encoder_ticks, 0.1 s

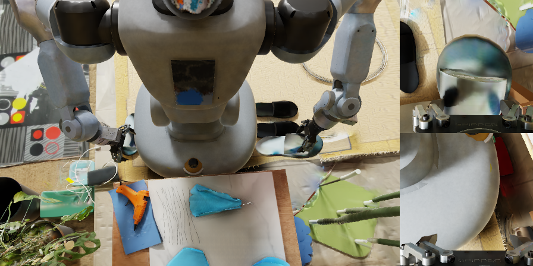R joints -111 52 33 116 -30 -15 -57, 76 -249 352, -2 32 -95, 97 -21 -9, 103. L joints 130 -49 -54 -114 -138 12 -42, 71 397 375, 15 -16 -98, 98 -13 17, 78. Camera 369 5 1441, -31 1 -95, 1 100 1
783,2634,2424,3373,1703,1876,1401,103,3531,1492,1438,750,483,2179,1572,78

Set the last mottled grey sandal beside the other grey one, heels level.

765,2684,2468,3244,1752,1909,1446,103,3430,1500,1529,890,503,2172,1591,38
